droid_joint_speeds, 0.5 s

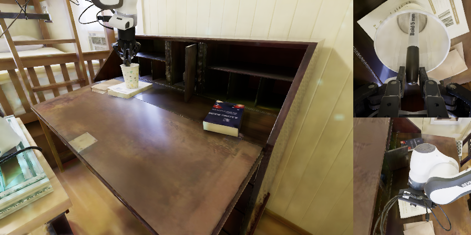R joints 9 5 -4 -130 28 138 88, 548 100 137, 8 32 -94, -97 24 0, 19. Camera 72 -672 284, 65 60 -47, 68 -73 0

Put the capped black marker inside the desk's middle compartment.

[-0.01, -0.20, -0.01, 0.10, -0.15, -0.28, 0.18, 1.00]
